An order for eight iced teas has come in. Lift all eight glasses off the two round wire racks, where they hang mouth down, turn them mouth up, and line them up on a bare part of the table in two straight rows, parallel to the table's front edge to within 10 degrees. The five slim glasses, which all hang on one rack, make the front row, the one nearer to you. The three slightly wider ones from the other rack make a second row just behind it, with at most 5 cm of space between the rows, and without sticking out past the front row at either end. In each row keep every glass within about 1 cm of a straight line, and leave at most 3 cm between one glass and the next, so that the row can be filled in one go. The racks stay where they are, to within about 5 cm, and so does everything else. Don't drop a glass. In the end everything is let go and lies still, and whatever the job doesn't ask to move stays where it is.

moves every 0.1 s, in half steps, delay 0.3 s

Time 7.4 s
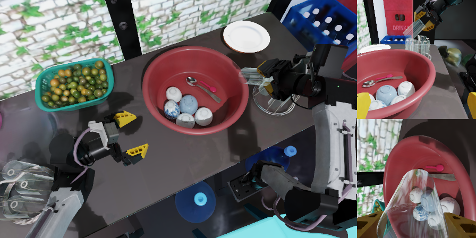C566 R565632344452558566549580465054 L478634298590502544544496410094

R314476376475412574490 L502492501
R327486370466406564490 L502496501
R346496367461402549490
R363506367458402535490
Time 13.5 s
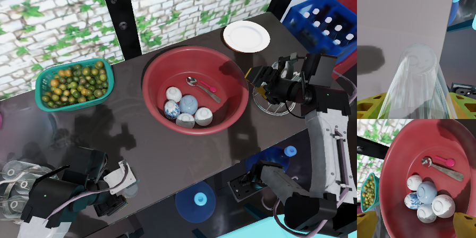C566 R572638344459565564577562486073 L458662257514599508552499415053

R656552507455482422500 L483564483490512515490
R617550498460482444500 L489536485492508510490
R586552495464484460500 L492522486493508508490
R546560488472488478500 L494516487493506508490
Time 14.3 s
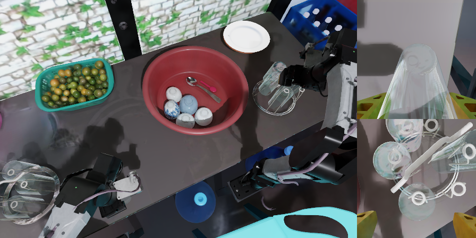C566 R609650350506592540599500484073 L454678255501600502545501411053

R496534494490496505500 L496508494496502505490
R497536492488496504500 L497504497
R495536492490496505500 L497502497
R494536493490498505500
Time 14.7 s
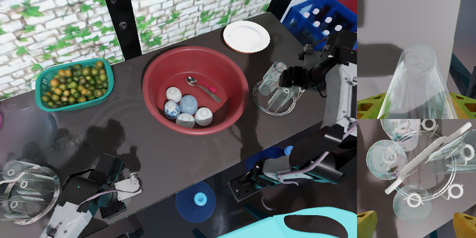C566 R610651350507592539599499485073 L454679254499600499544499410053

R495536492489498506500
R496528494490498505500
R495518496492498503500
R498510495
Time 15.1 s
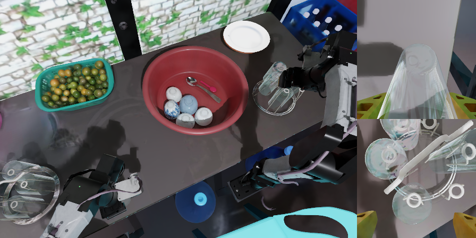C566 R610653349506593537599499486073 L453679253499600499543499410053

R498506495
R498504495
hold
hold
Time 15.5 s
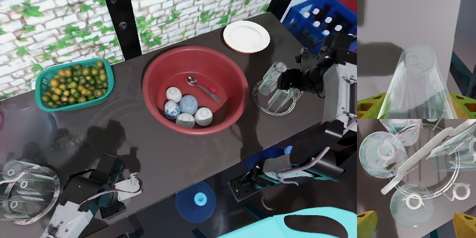C566 R610655349505594535599499487073 L453679253499600499543499410053

hold
hold
R494508500 L500508500
R489518500 L498514499
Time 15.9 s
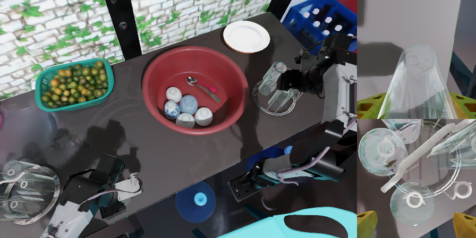C566 R610655349505594534599500487073 L453679253499600499543499410053

R489540500497502501500 L498528499499500502490
R490552503497502501500 L499536504
R493548502497504501500 L499532504
R495538502497504501500 L497526503499500502490
R500520504 L500514506
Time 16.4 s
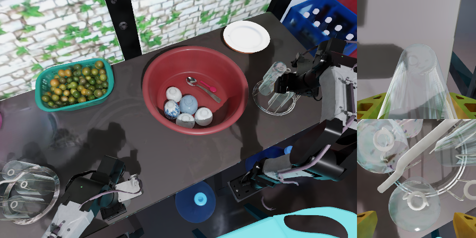C566 R608662348504595531599500487073 L453683253498600498543499410053

R505508504500506500500 L499514504
R507500505503506499500 L499514504
R506498507503506499500 L499514504
R504498506 L499514502
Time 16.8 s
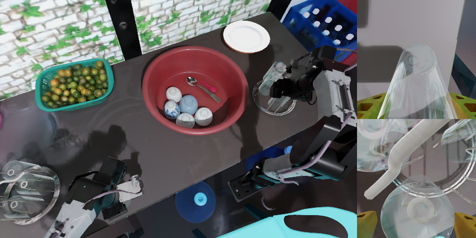C566 R608667347503596529599501487073 L453685252498600497543499410053

R504498506 L499514502
R506498507 L499514502
R504498506 L499514502
R504498506 L499514502
R502498505 L499514502
R501500503 L499514502
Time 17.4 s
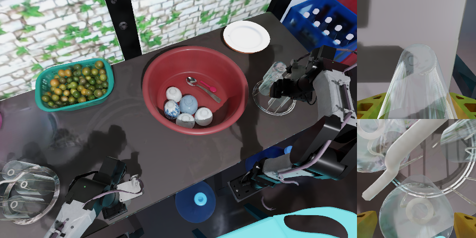C566 R608667347503596529599501486073 L453685253497600498543499410053

L499514502
L499514502
L500514500
L500514500
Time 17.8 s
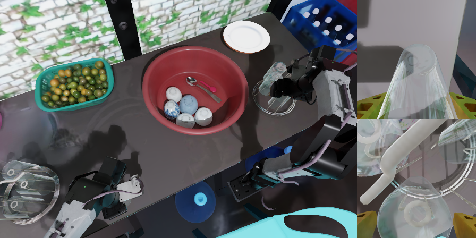C566 R608667348504596529599501484073 L453685253497600498543499410053

R500498500500500500473 L500514500497500501515
R500498500500500500473 L500514500497500501515
R500498500500500500487 L499508497497500501511
R500498500502500501494 L500498504
R500498500502498501494 L500494504
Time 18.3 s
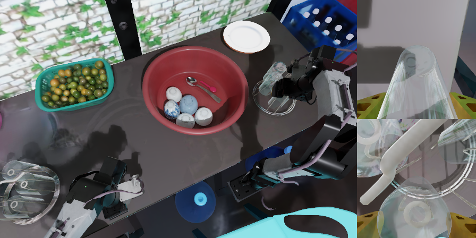C566 R608667348504596529599501484053 L453687252497600496543498410066

R499498502500498500494 L500494504
R500490504503498499504 L502488507
R503480508 L503480510505500498500
R508456507 L502452511508500497500
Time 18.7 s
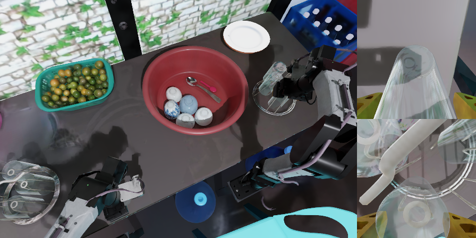C566 R608667348504596529599501484053 L453687252497600496543498410067

R512430509 L503422514512500496500
R517390517510500497500 L505406519515500495500
R522362519512500496500 L505406521514500497500
R518354520510498495500 L502436516510500497500
R514358520510498495500 L503460514510500497500
R490382513518498498500 L507468520513492490527
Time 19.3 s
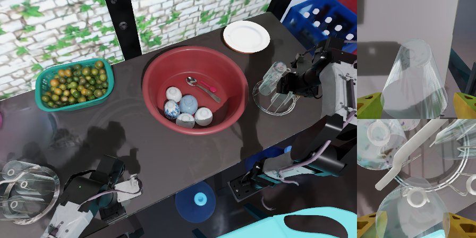C566 R609655347503596526599501483053 L453677252497600498543499410067

R471404508525498501500 L512464530521486480527
R429438496532502517500 L531442559536472456513
R388454489539504532500 L549424584550460433500
R345456474547506550500 L567402599555456408500
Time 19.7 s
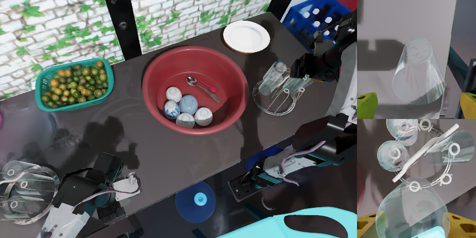C566 R610637349505595531599500483053 L453674254499600501544501410092

R321458464547506568500 L577388601556460389500
R307462457539502582500 L580380593553476381500
R302464451530496593500 L581386572545494380500
R300470439515490598500 L579398561535516387500
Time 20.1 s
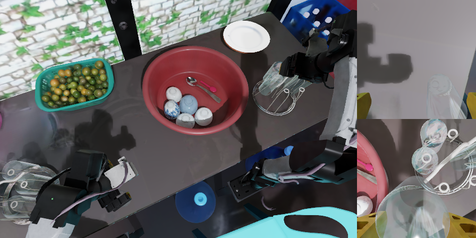C566 R591633347491586550597519484053 L459661273530586540564513424093

R301472431503482602500 L573406550529532393500
R305474417488474603500 L564422534520546411500
R311474407476468600500 L555446519509556428500
R319480393461458594500 L542462508502552451500
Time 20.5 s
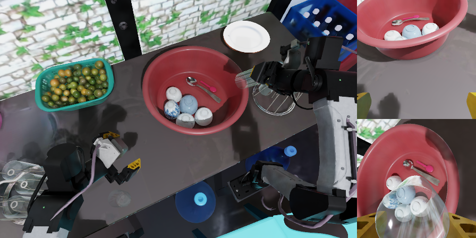C566 R561630341455565561581559496053 L469640292566535566568509427093

R328484386451452588500 L528472500495544468500
R340496382438446577500 L515484495490530481500
R349508381430440565500 L505484493492520488500
R371510385430440548500 L499484497494512493500
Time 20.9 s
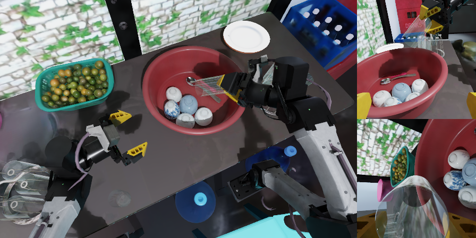C566 R530628329418538543545589505053 L477631298586503550550505414093

R389516394433442534500 L496484500497506497500
R408510412448458518500 L494484504
R416504424461470511500 L492482505
R431492445478484506500 L492482505
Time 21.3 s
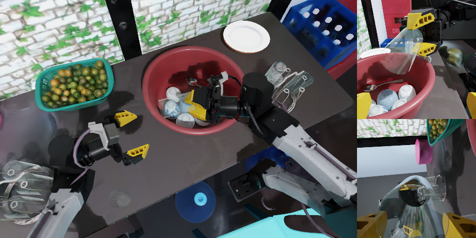C566 R506630313402516507516598490053 L478632297590501544544500410093

R441484464490496505500 L494486504
R464488488495504502500 L499500502496502499500
R480486501499508504500 L503510497494502500500
R492478510502508505500 L503510499
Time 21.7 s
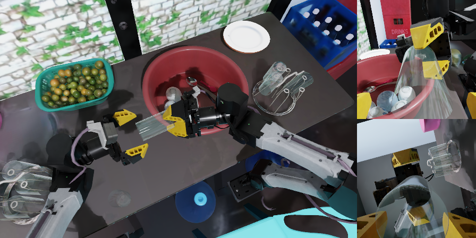C566 R493632301402513488516596476053 L478630297590500543543500410093

R494476504504504506500 L503506499
R496478500504502506500 L503504499
R496476499504500506500 L503504499
R496476499506500507500 L503504499
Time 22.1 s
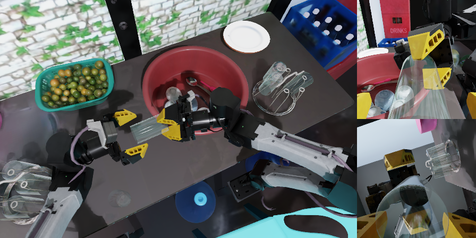C566 R491633301401514491516595473053 L478630297591501543543498410093

R498476499506500507500 L503504499
R498478499504500506500 L503504499
R498480499505500504500
R498480499
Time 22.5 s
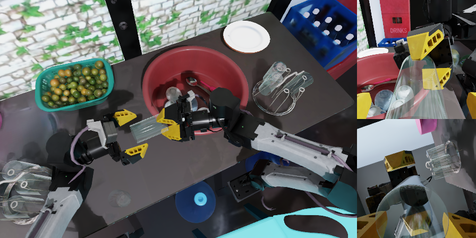C566 R491633301401514492516595474053 L478630297591501543543498410093

R500480500
R500486500
R502492501
R502496501
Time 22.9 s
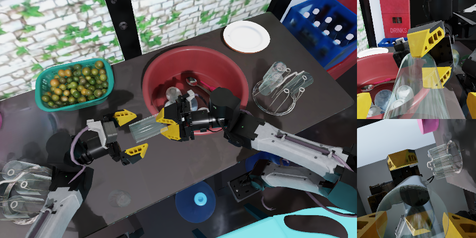C566 R490631301401513492515596474053 L478630297591501543543498410093

R503496499
hold
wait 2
L501502498500500500460
L501502498500500500460
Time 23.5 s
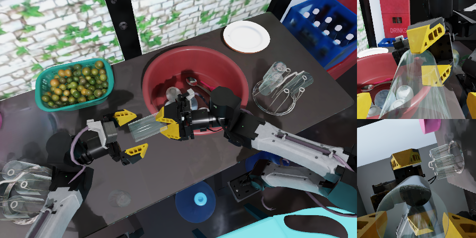C566 R490631301401512492514596475053 L478630297591501543543498410093

L498502499500500500472
L498502499500500500492
L501502498500500500493
L501502498500500500493
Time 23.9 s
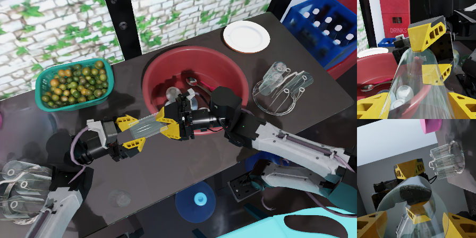C566 R490630301401512492514596476053 L478630297590501543543498410053

L501502498500500500493
R499500502498500499526 L498502499500500500504
R499500502498500499526
R500504500498500499515 L500498500502500501490
R498514499 L502492501
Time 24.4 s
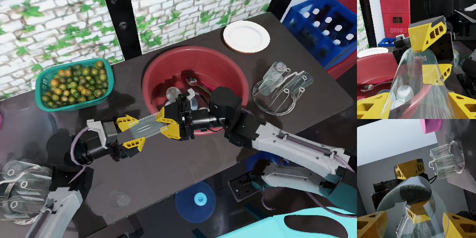C566 R490630301401512492514596476063 L478631297590501543543497410052

R498514499 L500492500504500500504
R500514500 L500492500
R519514507 L500492500
R537516515 L500494500
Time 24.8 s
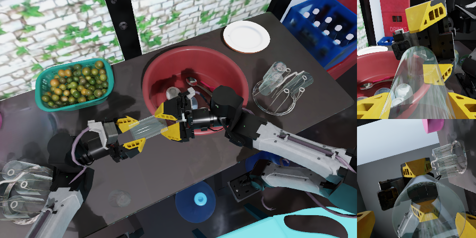C566 R490629301401511492512596477078 L478632297590501543543496410052

R564514529504504495500 L502492494497498501500
R580512538508506495500 L504488489495496502500
R585504557526518489500 L505496481483488511490
R585500569538526480500 L508496473478482517504
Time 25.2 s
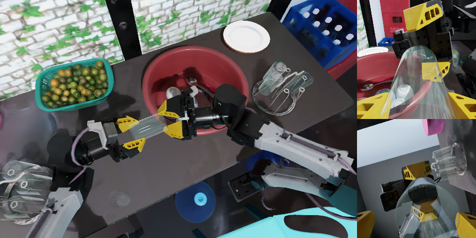C566 R495629304401512495513596475078 L478632297590502543543496410052

R593498592552532467500 L511500466477478536500
R604486614565534459500 L507500464477478553500
R618490626572532449488 L503510460480486574500
R623500632569528439488 L496524460481496587500
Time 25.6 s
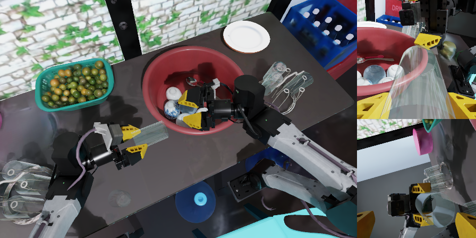C566 R511632316404525512522595479078 L479641291586523545550472418052

R631514631563522428494 L486532454482512600500
R637520627557516421500 L477540450479524608500
R646524621548508416500 L465548448480538612500
R652526617539504410500 L457550445480548612500
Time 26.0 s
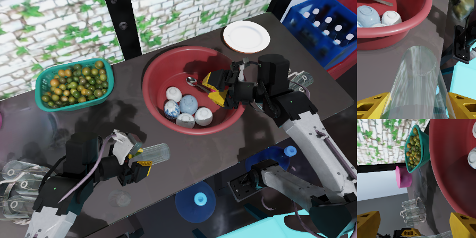C566 R531631336420544539547588495067 L481649278566569531563472427052

R658532611527496408500 L452566453486548596500
R662538606517492406500 L448580463488544579500
R667542600506484408500 L449588478497528552500
R671548590497480409500 L450600479498518533500
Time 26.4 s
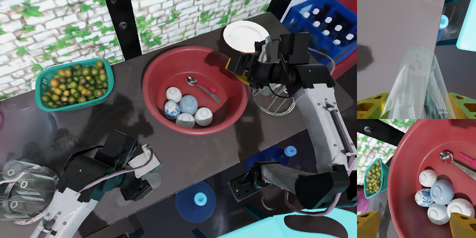C566 R555635355446565553578562503067 L477660264520598501553490416052

R674550583487474413500 L462576487500508517500
R675552575476470418500 L475546488501506509500
R660552563472468429500 L486518492
R645550552470468439500 L491504496
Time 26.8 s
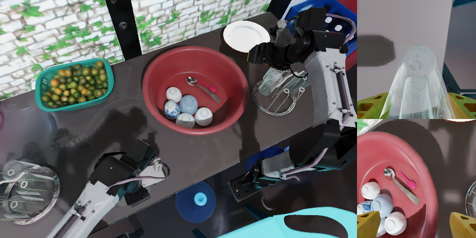C566 R582640370476583549597524507067 L471675261500600498544498410052

R607550535472472457500 L493496497
R580550527475476471500 L493496497
R544556513476484484500 L493496497
R525560508480490492500 L493496497
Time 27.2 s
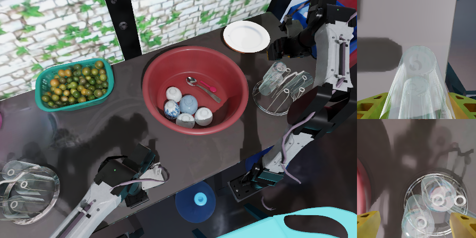C566 R604647379497594534598496518067 L470678261499600497542498409052

R509546504484494496500 L496496500
R500532504490494498500 L500496504
R499522504494496500500 L501498503
R501520503494498500500
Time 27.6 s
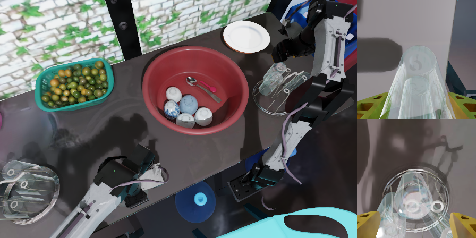C566 R609653381501597525597492525067 L470678260499600498542499409052

R501520503494498500500
R503520503
R501520503
R501520503494498500500
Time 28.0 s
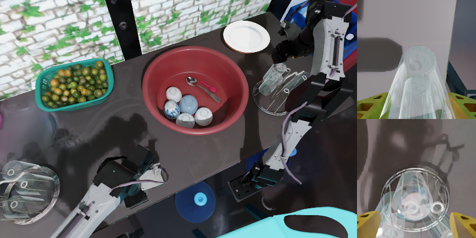C566 R609653381501597525596492526067 L470678261498600498542499409052

R502520501
R500512500
R500504500
hold
hold
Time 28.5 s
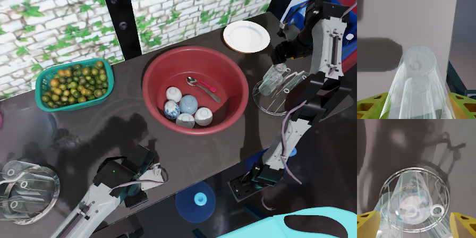C566 R609656381501597523596493526067 L470678261498600498542499409052

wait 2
R497518497495498502500 L501504503499498502500
R495532492490496505500 L501512503
R494552489483494504500 L501524503499498504500
R492570488478496506500 L499534502495498507500
R492568488478496506500 L496540494493498508500
R493558491481498505500 L494540489490498509500
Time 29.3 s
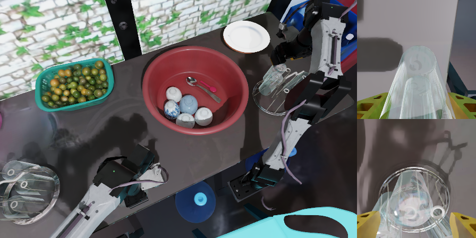C566 R610658381501598521596493528067 L470678262499600500542501409052

R494532493488498504500 L493532484491498507500
R497514497495500502500 L493526484492500505500
R497504501 L495524485492500505500
L495522485494500504500
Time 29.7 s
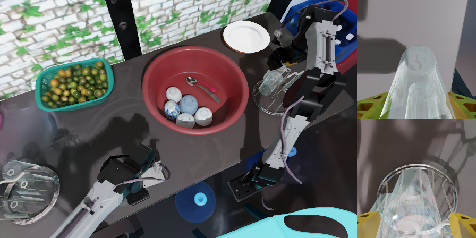C566 R609666380498599511596498529067 L470681263497600500543501410052

L495522485494500504500
L495520485492500505500
L496514488494500504500
L499510491
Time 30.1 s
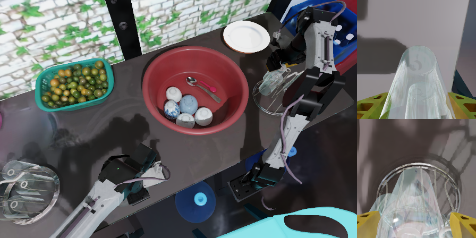C566 R609667380498599511596499529067 L470682263497600499543501410052

L498504493
hold
hold
hold
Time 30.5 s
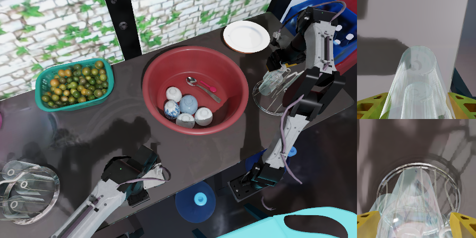C566 R609667380498599511596499529067 L470684261495600497543499410052

hold
R498498499500500500480 L500500500500500500516
R498498499500500500480 L500500500500500500516
R498498499500500500490 L500500500500500500510
R500498500501500498492
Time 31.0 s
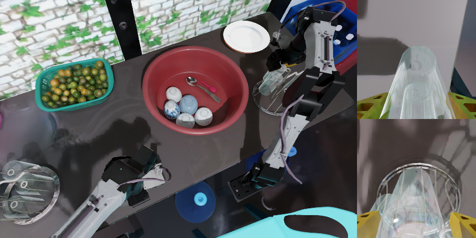C566 R609667380498599511596499530057 L470684261495600497543499410057

R503498499501500498492
R501498498500500500492
R503496499 L501492503
R503492499 L502486505501500498500
R507466498505500498490 L505454508506500496500
R513442499510502497490 L508424512508500495500
R516394493524502494490 L510406519514500492500
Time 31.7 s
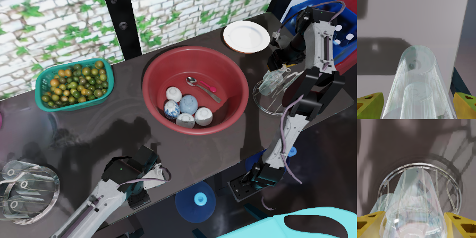C566 R609667380498599510595499530055 L470684261495600496543499410067

R515358484536500490490 L511404521516500491500
R507348464540500490490 L509430516514500492500
R502334445548500487490 L509456514511500494500
R484358442547502495490 L507470520512494485526
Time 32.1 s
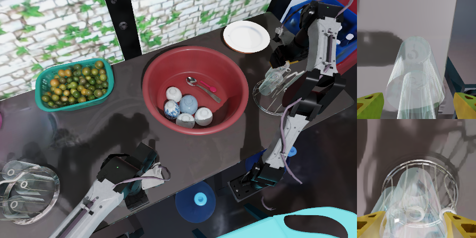C566 R609659379499599514595497530055 L469674260494600496543499410067

R469400447542504503490 L509468527516486476526
R430448460537506527490 L520450548527472448513
R395474466535508548490 L530434565536460424500
R354474456534508571490 L536414574543458401500
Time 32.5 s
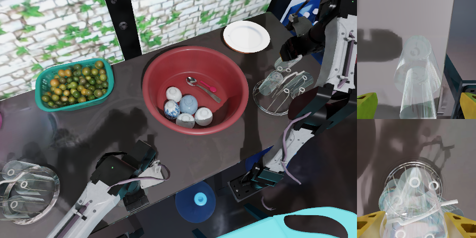C566 R607636371504593537595484527055 L470671262497600499544500410092

R323462448537504587490 L541404572542464387500
R308452436529500602490 L540396567543480384500
R303452427520494609490 L539392558543494384500
R305458417501484612490 L536398546541512394500
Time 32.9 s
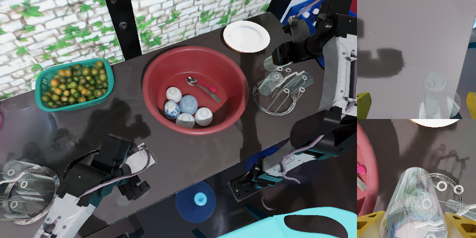C566 R590636366485584553597504522055 L473659278535587533565503424092

R305464407488476613490 L531406536539526401500
R312466394475466608490 L523418518535540421500
R317466381466458605490 L517436507531546437500
R325468370454448596490 L510464497519544458500
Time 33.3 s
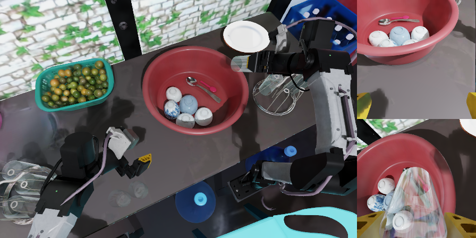C566 R561632356446561558583546530055 L476642295570538560566496425092

R336474359442440587490 L506482490508540475500
R349488353429430573490 L502496488497528486500
R361502351419424559490 L498498489497518492500
R380508352418422541490 L495498492497510497500
